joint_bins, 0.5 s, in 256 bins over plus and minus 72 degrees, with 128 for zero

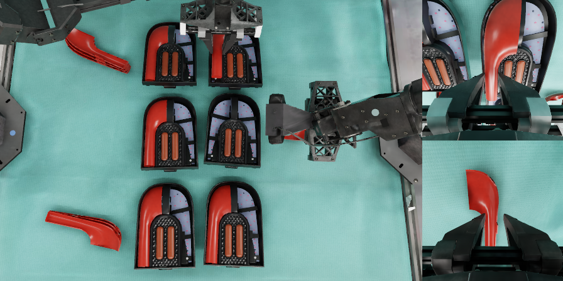R joints 6 -2 53 -21 43 22, 28 -231 31, 25 0 -97, 97 -1 25, 26. L joints 22 44 -35 -9 87 -67, 172 -31 84, -18 5 -98, 0 -100 -5, 18. Camera -192 -10 791, 23 -1 -97, 1 -100 1

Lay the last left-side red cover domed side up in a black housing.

127 131 129 126 124 129 95 128 128 129 128 127 128 0
